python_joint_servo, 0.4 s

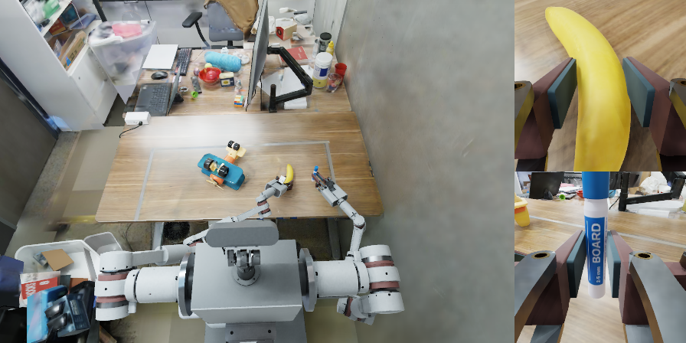R joints 96 -86 -67 -89 72 51 -74, 588 -334 130, 88 43 -19, 44 -90 0, 16. L joints -112 -113 151 -56 25 39 -42, 630 -205 27, 65 -49 -58, -61 -80 0, 37. Camera -198 -35 1366, 55 0 -83, -3 -100 -2
right.servo_j([1.670, -1.510, -1.174, -1.554, 1.257, 0.898, -1.288])
right.gripper.move(0.016)
left.servo_j([-1.948, -1.973, 2.631, -0.972, 0.445, 0.675, -0.740])
left.gripper.move(0.037)

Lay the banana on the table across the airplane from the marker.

right.gripper.move(0.012)
left.servo_j([-1.947, -1.970, 2.632, -0.976, 0.442, 0.676, -0.740])
left.gripper.move(0.020)
